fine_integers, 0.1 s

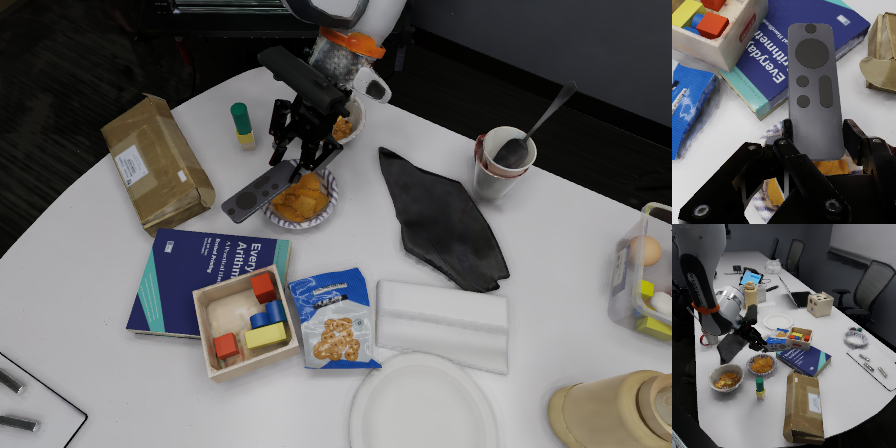R 520 71 136, 48 -46 -75, -71 -71 -1, 46. Camera 922 167 732, -45 -2 -89, -2 100 -1
52036,7063,13617,25043,-10419,9641,4644

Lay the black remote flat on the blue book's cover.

55504,3732,13464,25413,-10108,9226,691
